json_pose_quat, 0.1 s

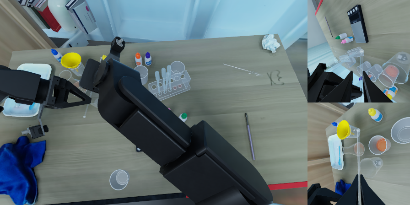R 560 124 163, 34 57 -75, -8 -77 -63, 3. L 502 144 164, 4 -73 -68, 18 67 -72, 16. Camera 356 -42 566, 33 1 -94, 2 -100 0
{"right": {"position": [0.560, 0.124, 0.163], "rotation": [0.323, -0.929, 0.093, -0.151], "gripper": 0.003}, "left": {"position": [0.502, 0.144, 0.164], "rotation": [0.054, 0.076, 0.913, -0.397], "gripper": 0.016}}

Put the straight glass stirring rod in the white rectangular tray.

{"right": {"position": [0.559, 0.125, 0.166], "rotation": [0.325, -0.929, 0.091, -0.152], "gripper": 0.000}, "left": {"position": [0.498, 0.142, 0.155], "rotation": [0.048, 0.078, 0.913, -0.398], "gripper": 0.010}}
